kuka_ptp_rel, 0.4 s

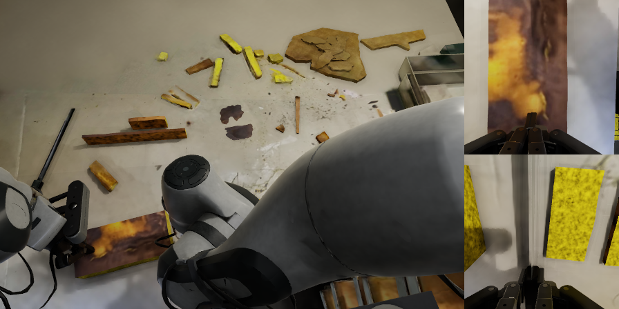R joints 30 16 22 -142 13 150 36, 249 72 25, -21 5 -98, 5 -100 -6, 17. L joints 20 -3 -11 -159 -14 141 106, 310 325 57, -23 -19 -96, -97 -6 24, 0. Camera 147 21 772, 43 -8 -90, -19 -98 0

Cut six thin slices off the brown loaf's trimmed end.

R: PTP_REL {A1 2.36, A2 1.91, A3 -1.52, A4 2.01, A5 -1.78, A6 -0.48, A7 2.08}
R: GRIP(0.4)
L: GRIP(0.4)
